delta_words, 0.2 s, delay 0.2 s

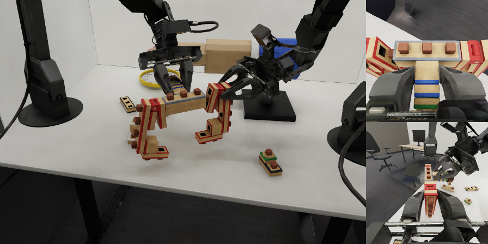R 99 291 623, -91 29 -29, -32 -4 95, 31. L -10 291 622, 24 73 -64, -94 3 -33, 31. Camera 476, 0 52 86, 100 0 0

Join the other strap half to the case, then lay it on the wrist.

R left 7 up 6 near 4 tipaway 0 close 31 L right 0 tipaway 0 close 31
